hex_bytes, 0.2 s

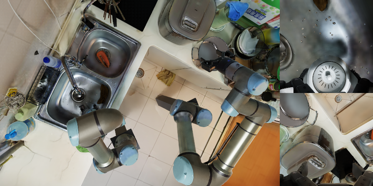R 510 917 114, -18 87 46, -90 4 -43, 87. L -157 1516 -266, -25 96 -13, 48 0 -88, 80. Camera 1552, 17 98 -7, 98 -17 0

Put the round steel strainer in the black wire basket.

8008008008008008000097FC7FE7EF800800800416
